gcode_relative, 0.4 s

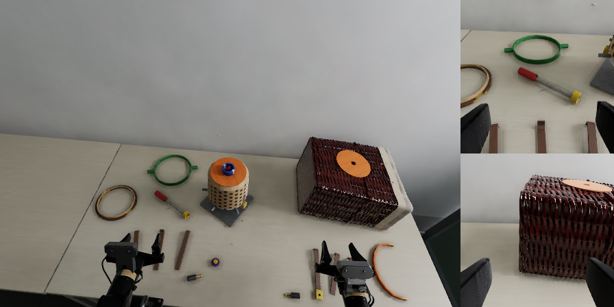R 192 -300 215, 99 -1 -15, -1 -100 2, 76. L 180 305 198, 94 3 -35, 5 -100 4, 87. Camera -111 36 962, 66 2 -75, 6 -100 3

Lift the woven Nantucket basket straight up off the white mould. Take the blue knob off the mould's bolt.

T1 G91 G1 X60.0 Y40.4 Z20.9 A-5.3 B4.5 C10.3 S53.8
T2 G91 G1 X40.5 Y-46.3 Z42.8 A-0.9 B10.8 C-6.5 S74.0
